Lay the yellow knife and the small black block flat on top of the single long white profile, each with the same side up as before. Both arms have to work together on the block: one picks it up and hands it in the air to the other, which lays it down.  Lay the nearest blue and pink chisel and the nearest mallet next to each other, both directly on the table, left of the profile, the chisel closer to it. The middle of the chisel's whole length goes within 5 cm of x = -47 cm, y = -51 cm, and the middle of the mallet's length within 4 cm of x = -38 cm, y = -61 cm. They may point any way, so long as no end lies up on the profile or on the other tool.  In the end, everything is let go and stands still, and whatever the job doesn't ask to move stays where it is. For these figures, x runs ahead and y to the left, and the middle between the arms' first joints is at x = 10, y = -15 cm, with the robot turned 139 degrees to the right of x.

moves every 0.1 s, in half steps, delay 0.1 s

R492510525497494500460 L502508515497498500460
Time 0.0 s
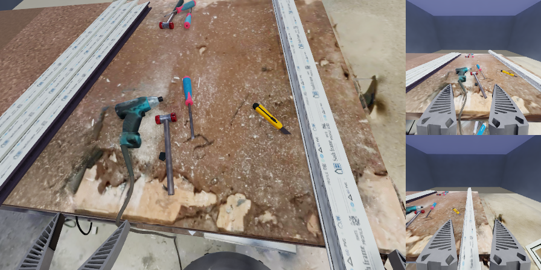C557 R570581251513534593599500486119e529536093 L440585265511536593599500489119e421533104

R482520551496488499460 L508514531497496500460
R477522568494486498460 L513512543497496500460
R478522571494486498475 L511514545497496500476
R480522571494484498483 L513514546497496500485
R487512545496490499500 L509508529
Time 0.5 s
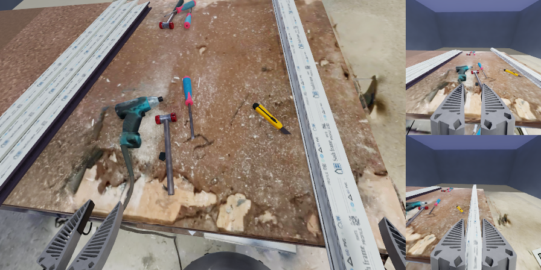C557 R565587263504539592600499496050e537553103 L442589273507540591600500492051e422545111

R487510545497490500500 L508510531497498500500
R481522558494488500500 L509520538494496500500
R480526568494486498500 L513520549494494500500
R485512548496490499500 L509512535
R480514547496488499500 L508510536498498499500e502542547
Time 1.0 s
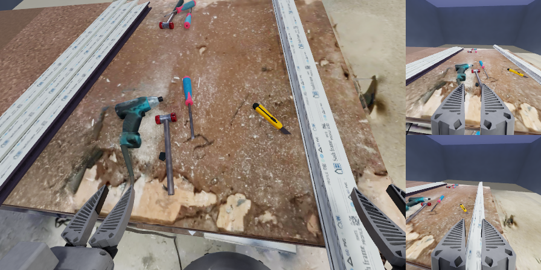C557 R563591276496542590600497505049e546569120 L444593281504543590600499496049e424559122

R475524558493486499500 L510520540496496499500
R475526568493484499500 L514520547494496500500
R482512548497490500500 L509510535
R482514548496490499500 L508510536497496500500
R475526555493486499500 L510520540496494499500
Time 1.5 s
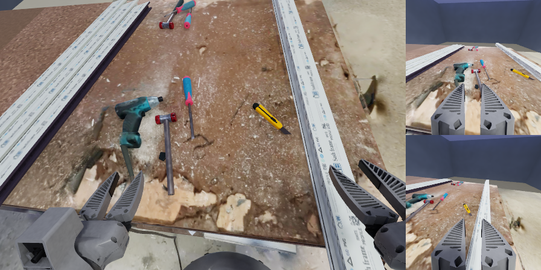C557 R558596289488546588599497515049e555578137 L446598290501547588600499499049e427569135

R476524567493484499500 L513520549496494499500
R484514545496490499500 L508512534
R486514546496490499500 L509512535497496500500
R477526557493486499500 L510520540494496500500
R477526565491486498500 L514520547494496500500e516526570
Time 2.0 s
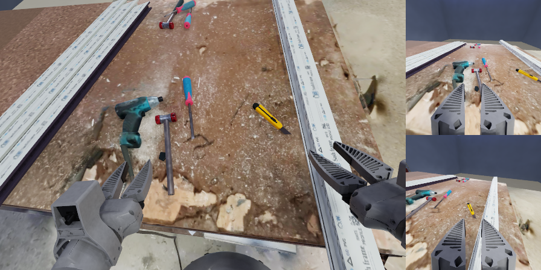C557 R553602302479551584596497526049e562581154 L448603299497550586600499503049e432576148

R487514545496490499500 L508510534
R486512546496490499500 L512510535497496500500
R477520557493486499500 L512520540494494500500
R478518571494486498500 L516520549494496498500
R490508550498490499500 L511510533e504508544
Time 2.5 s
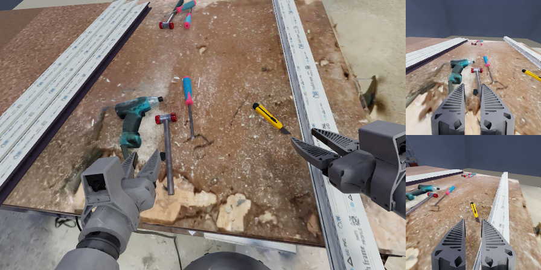C557 R549609315471557577593498536049e569580171 L451607309494554584600500508049e436580161

R486502552498490499500e523484555 L508512534497496500500e503506545
R477514560496486499500 L505520539496494502500
R483512573496486499500 L511520547494494500500
R491502553498490499500 L511512533
R488500553498490499500 L509512535497498500500
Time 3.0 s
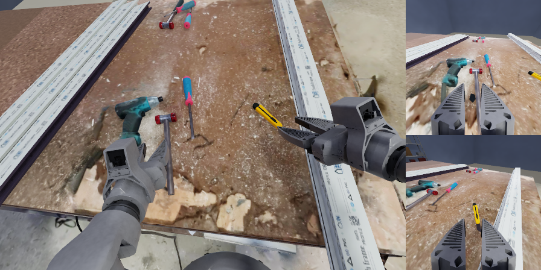C557 R545614328464561571589499546049e573575188 L453612318491557582599499511049e440582173

R480514562497486497500 L505520539494496500500e502500549
R485510572498488499500 L504520544494494500500e502500555
R492500554500492500500 L502512534
R487502542501494498500 L499510528
R484510536 L497512527
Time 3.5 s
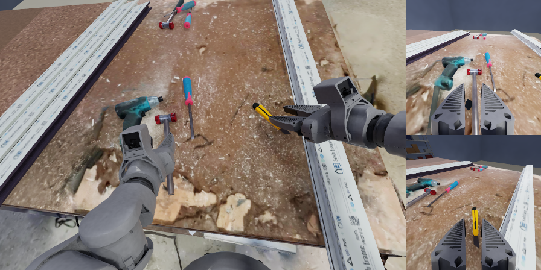C557 R541618340459564565585500553049e573569202 L455616326488560579599500514049e441582183

R482510532500496500500 L497512524
R483508525 L498510520
R487504523 L498508517e480498517
R487504518 L498506514e477498517
R490502515 L492502512
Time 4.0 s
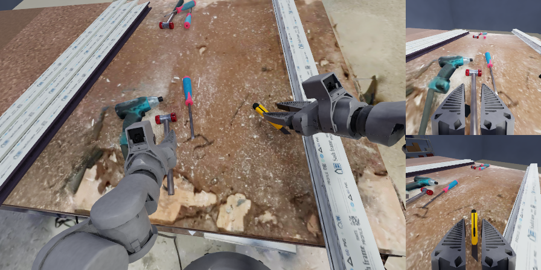C557 R538622346458564564584501555049e570566208 L454620330489560579599500514049e440582186

R491502513501496498500 L499502510
R491502513 L501502508
R492500512 L501502508
R491502511 L499504510
R492502509 L501502508e485498514
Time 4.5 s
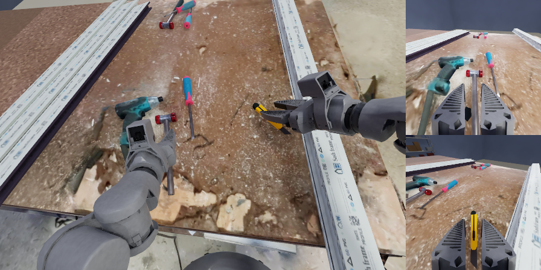C557 R537623349458565563583500555049e568565211 L454621332488560579599500515049e438582188

R492498506 L500500506e485498511
R495498503 L496498505
R496498502
R496498502
R496498502 L503498503
hold
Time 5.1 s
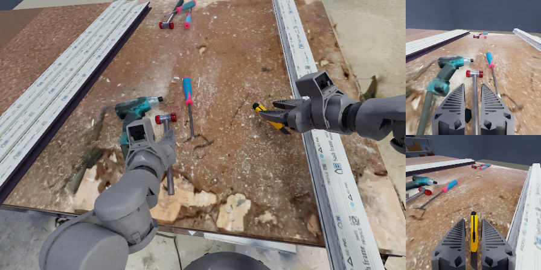C557 R537624349457564563583500556049e568564212 L454621333488560579599500515049e436581189

hold
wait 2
R500502503 L502504501
R500506503 L503506500
R500508503 L503508500
R500508503 L502510501498498499500
